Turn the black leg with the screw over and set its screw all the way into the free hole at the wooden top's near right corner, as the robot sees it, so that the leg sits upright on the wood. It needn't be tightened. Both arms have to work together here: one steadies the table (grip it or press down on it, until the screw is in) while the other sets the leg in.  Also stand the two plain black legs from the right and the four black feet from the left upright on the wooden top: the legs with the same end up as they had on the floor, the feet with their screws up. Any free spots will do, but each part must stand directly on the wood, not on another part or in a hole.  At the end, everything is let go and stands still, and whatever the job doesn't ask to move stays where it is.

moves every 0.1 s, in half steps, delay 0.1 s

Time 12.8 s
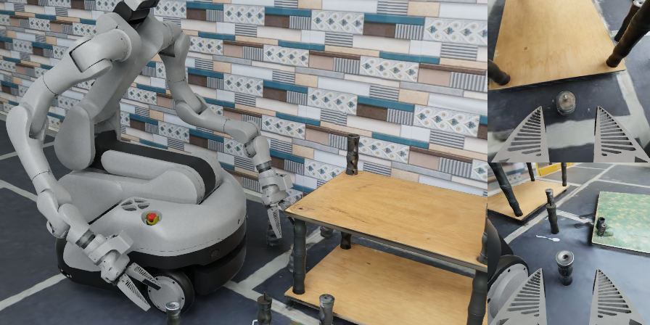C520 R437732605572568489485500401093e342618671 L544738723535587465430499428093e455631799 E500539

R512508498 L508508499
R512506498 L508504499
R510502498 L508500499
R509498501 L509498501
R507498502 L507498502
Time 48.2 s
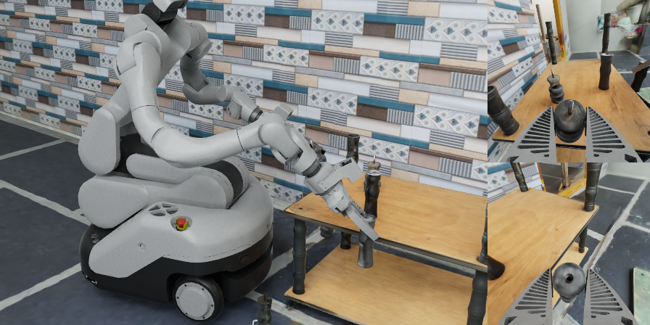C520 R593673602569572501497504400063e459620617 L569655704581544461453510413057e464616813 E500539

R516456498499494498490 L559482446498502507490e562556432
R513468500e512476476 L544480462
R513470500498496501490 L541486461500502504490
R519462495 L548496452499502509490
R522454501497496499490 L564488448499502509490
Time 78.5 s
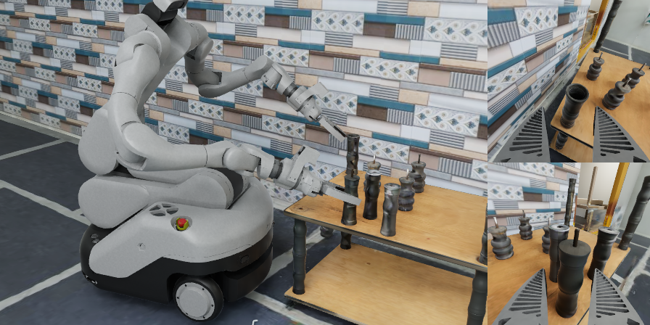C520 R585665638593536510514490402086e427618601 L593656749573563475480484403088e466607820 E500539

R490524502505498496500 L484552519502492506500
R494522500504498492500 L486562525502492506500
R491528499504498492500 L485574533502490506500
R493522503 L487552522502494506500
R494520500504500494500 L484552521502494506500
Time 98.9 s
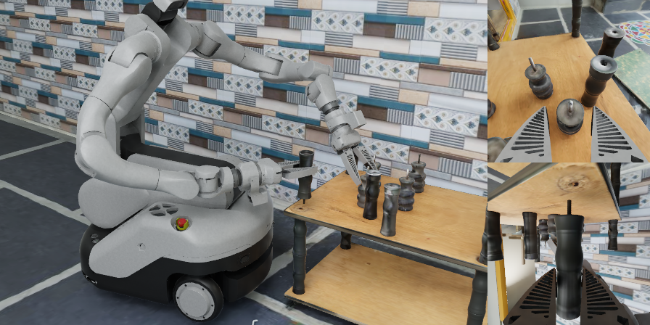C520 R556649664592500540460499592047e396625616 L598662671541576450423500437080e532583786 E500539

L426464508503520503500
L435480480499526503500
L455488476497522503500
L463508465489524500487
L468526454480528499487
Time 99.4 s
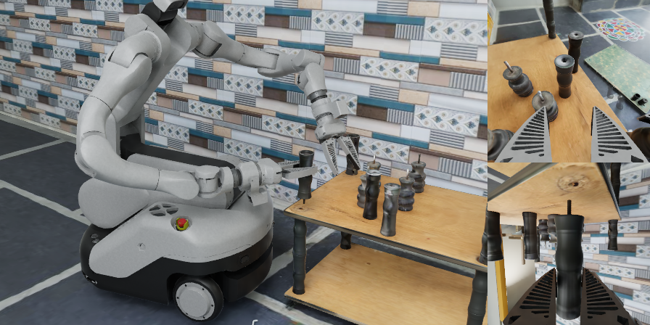C520 R556649664592500540460499592047e396625616 L584655666530575440412497453074e529581792 E500539

L474528471485518501493
L491538476490512502487
L496552461487516500487
L494562451484520502493
L495568470483520500487
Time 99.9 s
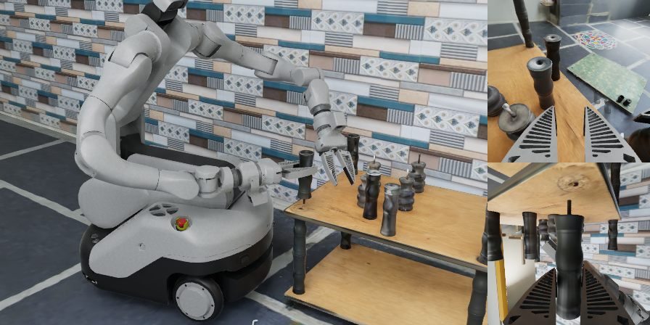C520 R556649664592500540460499592047e396625616 L581664655518565426405491469051e528585792 E500539

L494574489484518497486
L493574503489516498493
L486550531495510498487
L481526558498502494487
L476522579500500494493e459500562
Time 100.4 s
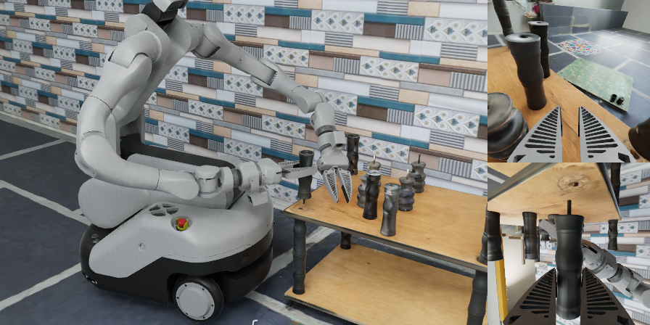C520 R556649664592500540460499592047e396625616 L579675658512557419402492480022e525590792 E500539

L484520559e469502543
L475526558504500499487
L477514564502500495487
L481512569504498494493
L485512546
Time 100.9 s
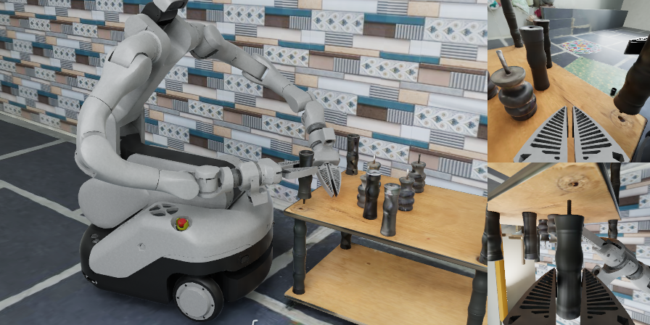C520 R556649664592500540460499592047e396625616 L575677673515557419402497479008e518587803 E500539

L488512536
L489510534501498497500
L487510535
L487510528
L490510525
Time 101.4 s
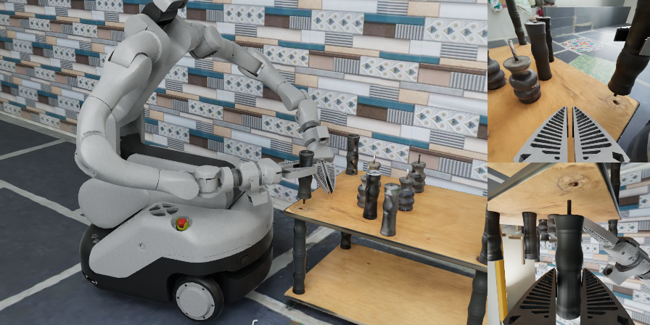C520 R556649664592500540460499592047e396625616 L573678680518557420402499478008e515584808 E500539

L492512518502498499500
L492512514e486508509
L492512512e488512507
L480528514
L484524514
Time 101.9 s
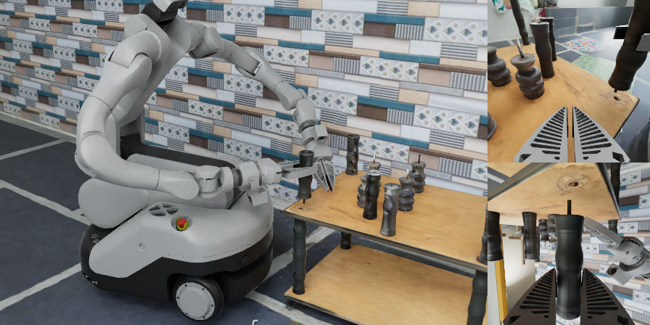C520 R556649664592500540460499592047e396625616 L573678683519557420403500477008e513584810 E500539

L493516511
L495512510
L494510507
L493510505
L495508504
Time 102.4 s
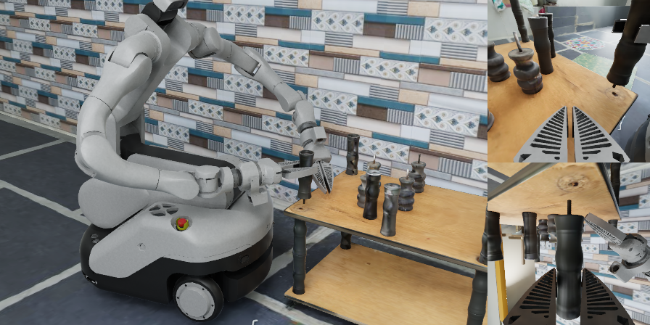C520 R556649664592500540460499592047e396625616 L572680684519557420403500477008e512584810 E500539

L495508504
L497506503
L497506503
L497506503
L496506501
L496504501
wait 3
L499504503
L499506503
L500508504
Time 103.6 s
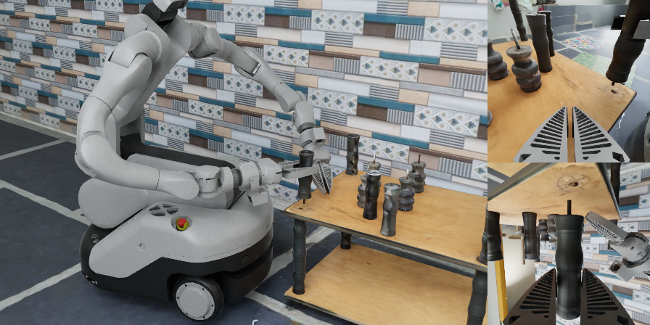C520 R556649664592500540460499592047e396625616 L572681685519558420403500477008e512585810 E500539

L498508505
L498508505
L498508505
L500506504
L500506504
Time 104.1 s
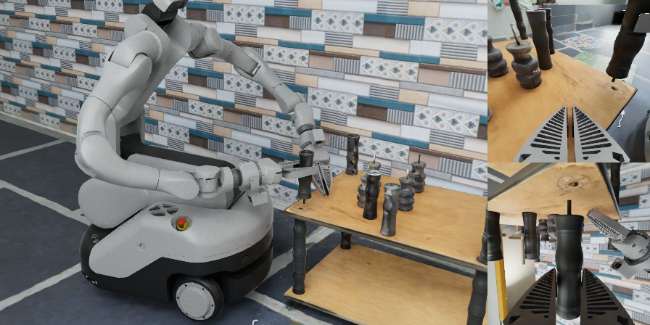C520 R556649664592500540460499592047e396625616 L571682686518558420403500477008e511585810 E500539

L500508504e491512503
L498510505e489514504
L489518506
L492516507
L500500500500500500500
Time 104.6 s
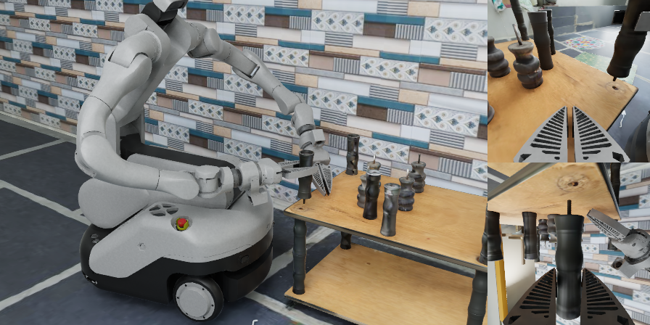C520 R556649664592500540460499592047e396625616 L572682686519556420403500477008e510587811 E500539

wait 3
R498502501 L499504503
L499504503
R496504501 L499506503
R496506500 L500508504
R494506500 L498510505
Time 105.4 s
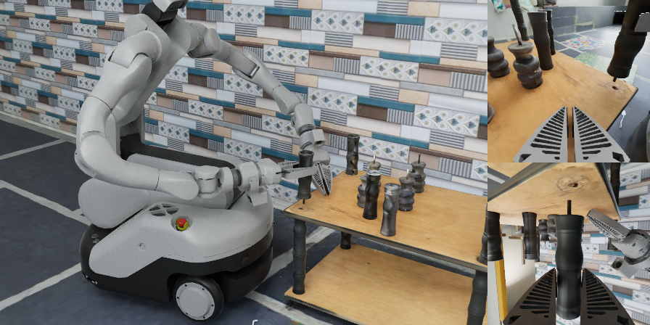C520 R555650663592500540460499592047e396625617 L572682686519556420403500477008e510587811 E500539

R494506502 L498510507
R495506504 L498512507
R495506504 L499514509
R497504503 L497516510e490512502
R497502503 L497516510e490514502
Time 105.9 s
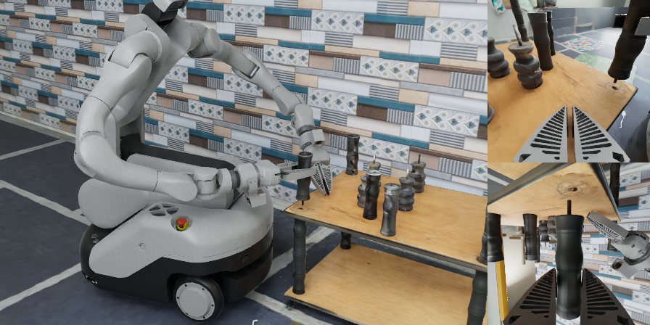C520 R554650663592500540460499592047e395625617 L572682686519556419403501477009e510587811 E500539

R497502503 L493520509
L493520509
L493520509
L493520509
L493520511
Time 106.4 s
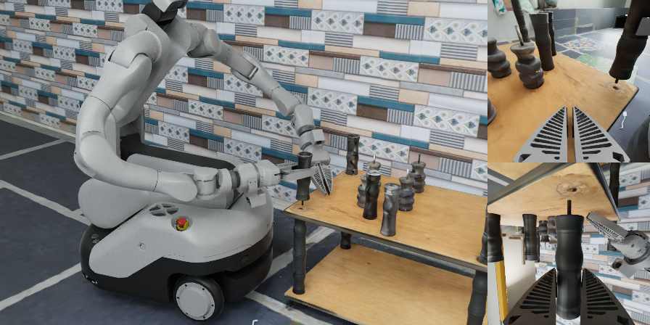C520 R554651664592500540460499592047e395625617 L573682687520555419403501477009e509589811 E500539

L493520511
L493520511
L493520511
L493520511
L493520511
R500504500 L493520511
R499506498 L493520511
R499508498 L493520511
R500508500 L493520511
R502508499 L493520511
R502506499 L493520511
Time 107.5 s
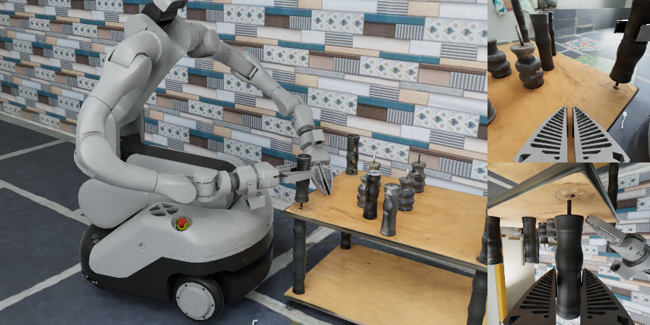C520 R553653664592500540460499592047e395625618 L573682687520555419403501477009e508589811 E500539

R504504499 L493520511
R504502499 L493520511
R504504499 L493520511
R504506499 L493520511
R504510499 L493520511
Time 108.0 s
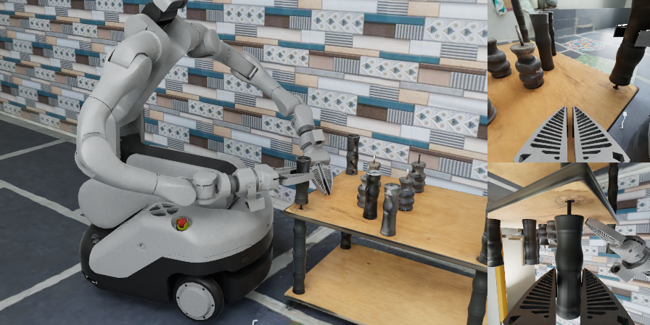C520 R553655664592500540460499592047e396626619 L573682687520555419403501477009e508589811 E500539

R504510500 L493520511
R503510501 L493520511
R504506500 L493520511
R504506500 L493520511
R504506500 L493520511
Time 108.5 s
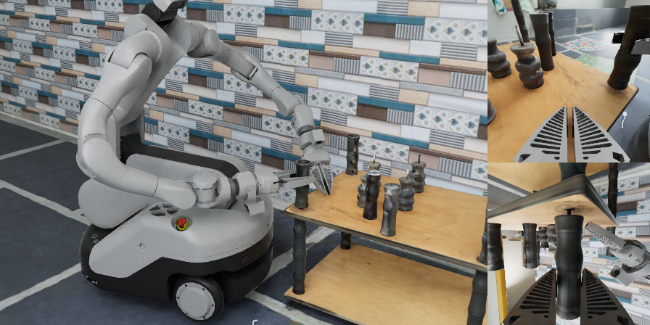C520 R553658664592500540460499592047e396627620 L573682687520555419403501477009e508589811 E500539

R504506500 L493520511
R504506500 L493520511
R504504500 L493520511
R504502500 L493520511
R504502499 L493520511
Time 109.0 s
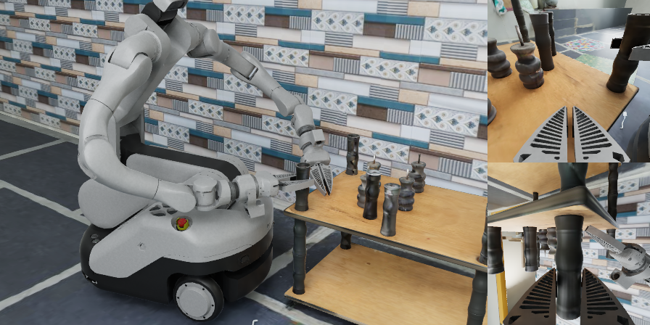C520 R553660664592500540460499592047e397628621 L573682687520555419403501477009e508589811 E500539

R504502499 L493520511
R504504499 L493520511
R504504500 L493520511
R504506500 L493520511
R502508499 L493520511
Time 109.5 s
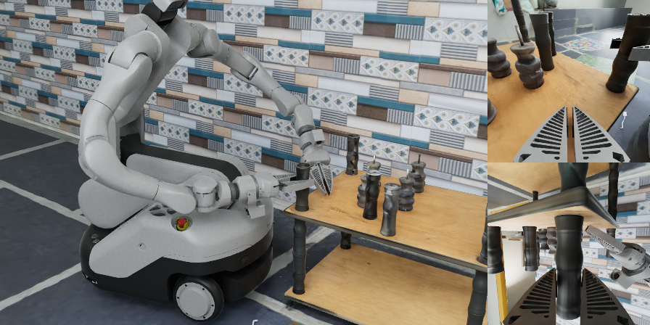C520 R554660664592499540460499592047e397628621 L573682687520555419403501477009e508589811 E500539

R502506499 L493520509
R502506499 L493520509
R502508499 L493520511
R502508499 L493520511
R502506499 L493520509
R502506499 L493518509
R502506499 L493520511
R502508499 L493520509
R502508499499500503536 L493520509
R502506499499500503536 L493520511
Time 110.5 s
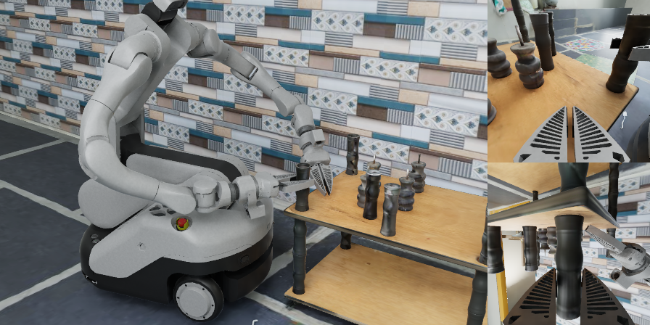C520 R553660664592499540460499592049e397628621 L573682687520555419403501477009e508589811 E500539

R499506498500500500533 L493520511
R501500497500500500508 L493520509
R489496493 L493518509
R476494487 L493520511
R456488474 L491504516
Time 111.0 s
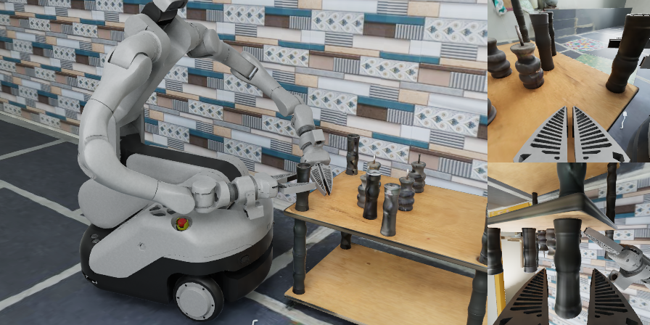C520 R551661664591501541459500591081e395627620 L573682687520555419403501477009e508588812 E500539

R446480469 L489488523
R457488477 L494488519e486490514
R466486483 L499472515e485486516
R472478481 L485476516
R472478483 L487470518
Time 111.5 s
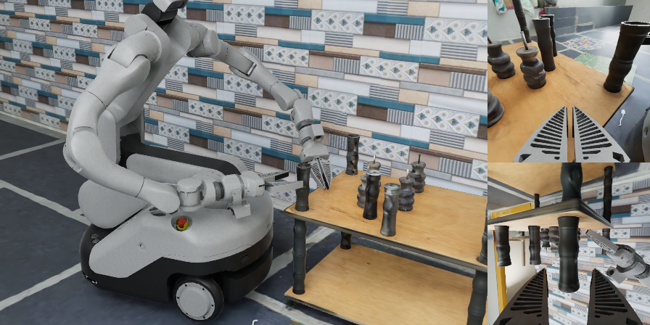C520 R541657659591501541459500591081e388620615 L571677691519557420403501477009e506584814 E500539

R477484485 L495472515
R484486487 L500478511
R488488490 L501480508e486496509
R492488490 L502482506e484502508
R494488489 L486502507
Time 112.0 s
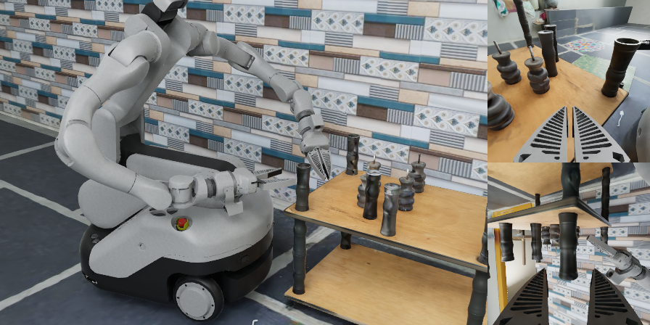C520 R536655657591501541459499591081e384615612 L571671693520557420403501477009e504579817 E500539

R496488489 L491498505
R497490491 L497490503
R497490491 L499488503e488506507
R497488491 L499486503e484512508
R497490491 L486504503
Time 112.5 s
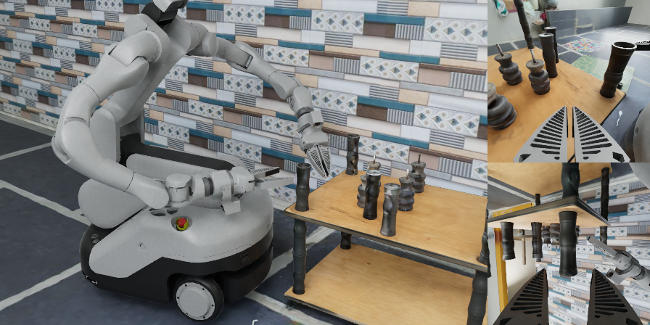C520 R534653656591501541459499591081e383613611 L571668695520557420403501477009e502579818 E500539

R499492492 L490506502
R504492492
R505492492
R505494492
R504494492
R504494492
R504494492
R505494492
R505494492
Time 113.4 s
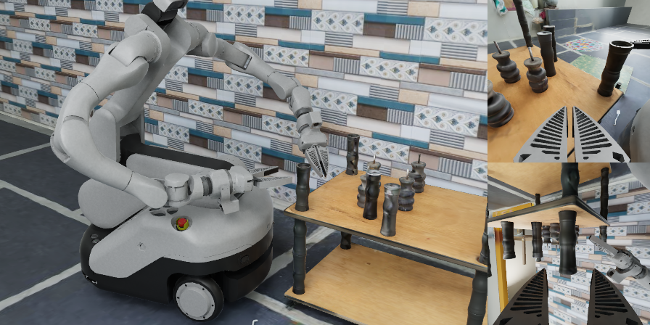C520 R534653656591501541459499591081e382613611 L570669695519557420403500477009e501580819 E500539

R502496495
R502496495
R504496494
R504496494
R502496495
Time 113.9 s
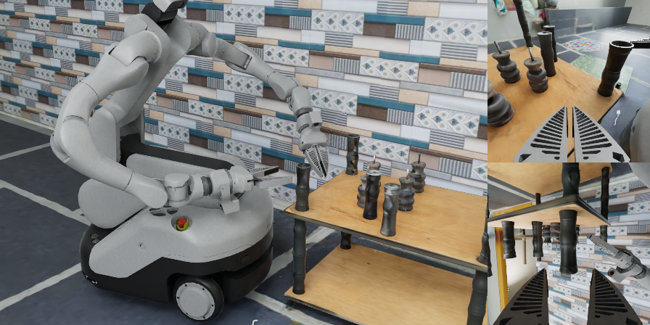C520 R534653656591501541459499591081e382613611 L570669695519557420403500477009e501580819 E500539

R502496495
R502496495
R503496497
R503496497
R503498497
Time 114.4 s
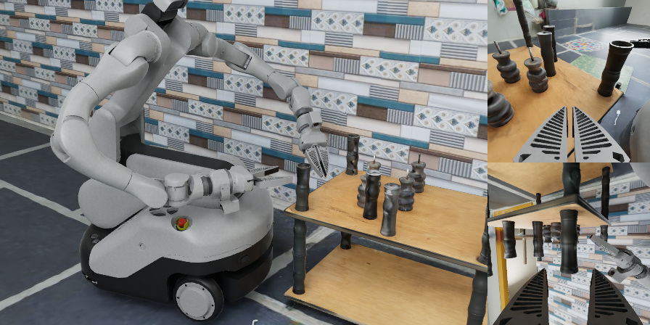C520 R534652656591501541459499591081e382613611 L570669695519557420403500477009e501580819 E500539

R503498497
R503498497
R503498497
R503498497
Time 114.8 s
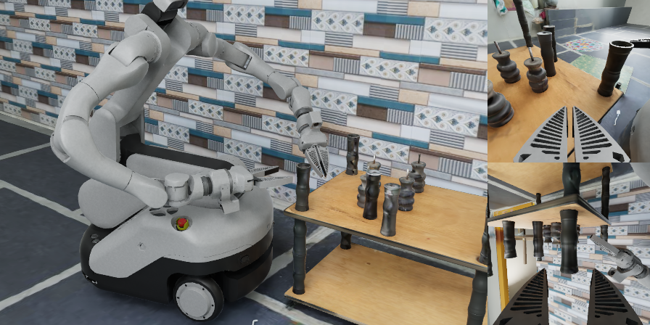C520 R534652656591501541459499591081e382613611 L570669695519557420403500477009e501580819 E500539

hold
hold
hold
hold
hold
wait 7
done
